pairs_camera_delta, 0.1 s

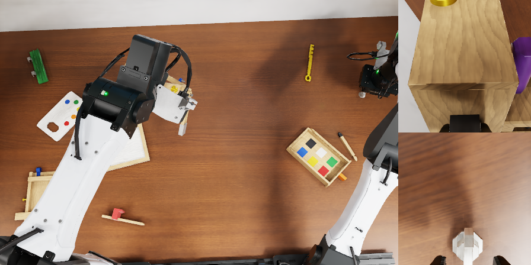R 496 -126 975, 6 19 98, 96 26 -10, 26. L -116 -104 705, -10 -29 95, -45 87 22, 14. Camera 896, 0 -37 -93

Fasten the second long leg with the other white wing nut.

R: position x=-2 y=+7 z=+10 rotation rx=-0.4 ry=-0.8 rz=-0.1 grip=+1 | L: position x=+0 y=+0 z=+0 rotation rx=+0.0 ry=-0.1 rz=+0.0 grip=-14
